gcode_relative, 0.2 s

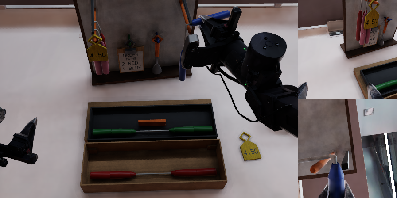R 538 -110 263, 87 49 2, 5 -13 99, 16. L 310 265 217, 93 -24 -26, -25 -97 0, 64. Camera 4 -1 721, 58 2 -82, 2 -100 -1

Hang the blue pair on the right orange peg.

T1 G91 G1 X13.3 Y1.8 Z-0.6 A0.0 B0.0 C0.0 S0.0
